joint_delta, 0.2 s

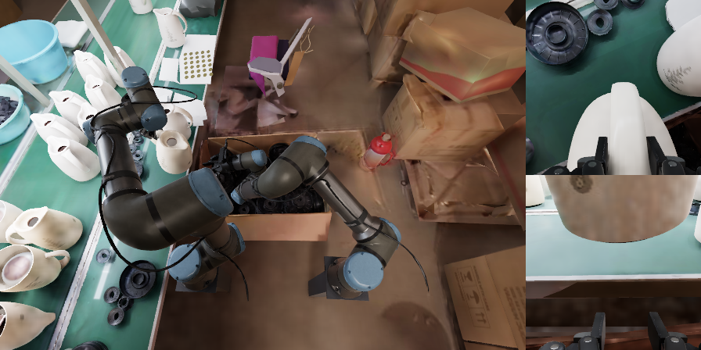R joints -38 -153 -88 34 126 -16, 480 351 8, 0 94 -35, 100 0 0, 40. L joints -57 -90 -102 -71 96 -34, 491 491 266, 7 18 -98, 92 -40 0, 35. Camera -120 22 1088, 47 3 -88, 5 -100 -1

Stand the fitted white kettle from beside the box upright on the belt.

R500500500500500500499 L503505516482500503465
